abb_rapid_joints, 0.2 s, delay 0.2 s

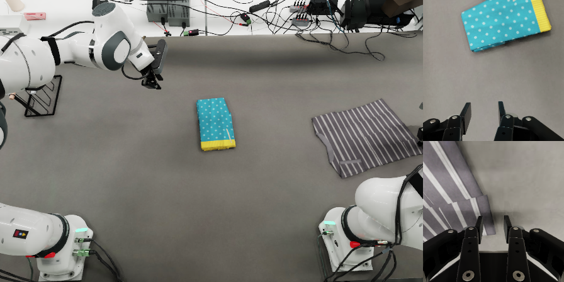R joints -38 32 -11 -114 -11 133 -38, 332 -960 23, -33 0 -94, 0 -100 0, 32. L joints -12 18 -18 -110 -10 134 78, 549 179 204, 0 -25 -97, -98 17 -4, 40. Camera -66 -7 1043, 39 -2 -92, -3 -100 1
T_ROB_R: MoveAbsJ [-37.6,31.8,-11.1,-114.1,-10.9,132.6,-38.4], vmax, fine, tool0;
T_ROB_R: g_MoveTo 32.4;
T_ROB_L: MoveAbsJ [-11.6,18.3,-17.8,-110.2,-10.2,134.0,78.5], vmax, fine, tool0;
T_ROB_L: g_MoveTo 39.7;

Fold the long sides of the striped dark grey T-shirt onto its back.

T_ROB_R: MoveAbsJ [-37.9,28.2,-10.5,-115.0,-9.8,131.7,-39.8], vmax, fine, tool0;
T_ROB_R: g_MoveTo 32.0;
T_ROB_L: g_MoveTo 39.2;
